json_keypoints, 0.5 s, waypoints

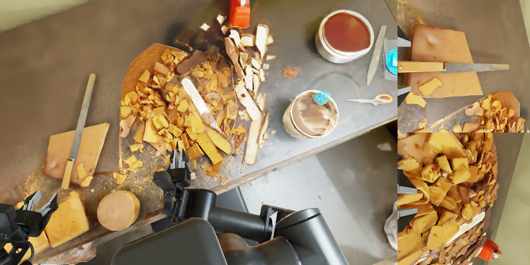R 304 -46 62, 83 -35 -43, -22 -92 33, 20. L 314 392 157, 62 -34 -71, -48 -88 0, 50. Camera 206 -83 1017, 15 -6 -99, -36 -93 0
{"right": {"points": [204.0, -3.9, 113.9, 308.0, -27.9, 55.6, 299.3, -64.5, 68.7]}, "left": {"points": [240.0, 433.5, 241.4, 297.3, 361.8, 156.6, 331.0, 422.7, 156.5]}}

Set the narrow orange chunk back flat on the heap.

{"right": {"points": [207.2, -40.4, 182.9, 300.4, -39.1, 104.7, 302.0, -77.5, 116.3]}, "left": {"points": [240.1, 433.3, 241.6, 297.3, 361.3, 156.9, 331.4, 422.8, 156.8]}}
